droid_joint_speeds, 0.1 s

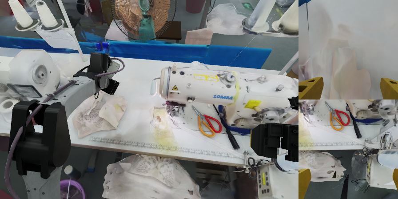R joints -13 76 98 -83 -6 -11, 274 -276 322, 50 -1 -87, -1 -100 1, 94. L joints 0 131 103 -21 -10 23, 596 258 88, 65 17 -74, -19 -90 -38, 65. Camera 94 -8 670, 59 7 -80, 13 -99 0

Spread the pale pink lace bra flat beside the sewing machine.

[0.00, 0.00, 0.00, 0.00, 0.00, 0.00, 0.00, 0.02, 0.22, 0.24, -0.01, 0.01, 0.05, 0.30]
